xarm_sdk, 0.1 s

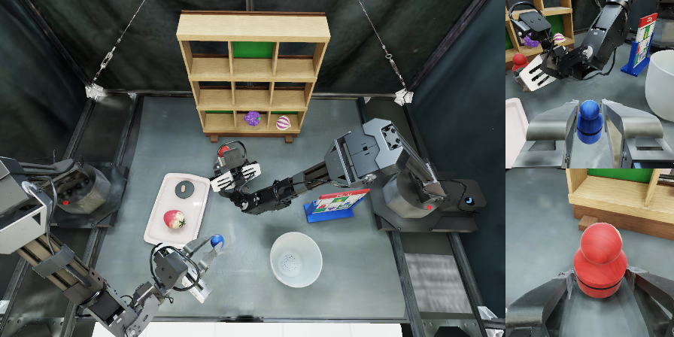R 129 69 24, 84 38 -38, 41 -91 0, 49. L -147 77 111, 72 -64 -25, -67 -75 0, 21. Camera -259 -7 723, 46 -1 -89, 1 -100 2
right.set_servo_cartesian([129.0, 69.1, 23.5, 179.5, -67.7, 24.8])
right.set_gripper_position(691)
left.set_servo_cartesian([-146.6, 77.1, 111.3, -179.4, -75.3, -42.3])
left.set_gripper_position(301)

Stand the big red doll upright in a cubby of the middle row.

right.set_servo_cartesian([130.7, 70.3, 25.5, 180.7, -68.0, 23.9])
right.set_gripper_position(99)
left.set_servo_cartesian([-146.5, 77.2, 111.2, -179.6, -75.4, -42.1])
left.set_gripper_position(0)
